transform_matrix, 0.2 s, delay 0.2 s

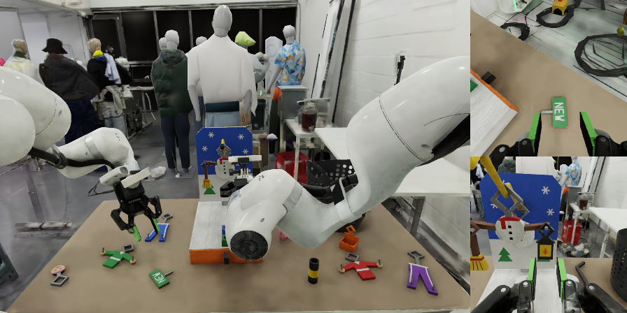R 467 -26 256, 100 3 -6, 3 -100 2, 29. L 381 249 137, -54 -47 -70, -66 75 1, 48. Camera -309 -14 611, 94 1 -34, 1 -100 -2
right matrix: 0.064 0.028 0.998 0.467 0.027 -0.999 0.027 -0.026 0.998 0.025 -0.064 0.256; gripper: 0.029
left matrix: -0.523 -0.656 -0.544 0.381 -0.461 0.755 -0.467 0.249 0.717 0.007 -0.697 0.137; gripper: 0.048

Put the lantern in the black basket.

right matrix: 0.070 0.017 0.997 0.499 0.010 -1.000 0.016 -0.025 0.997 0.009 -0.070 0.248; gripper: 0.041
left matrix: -0.523 -0.656 -0.544 0.380 -0.461 0.755 -0.467 0.249 0.717 0.007 -0.697 0.137; gripper: 0.047
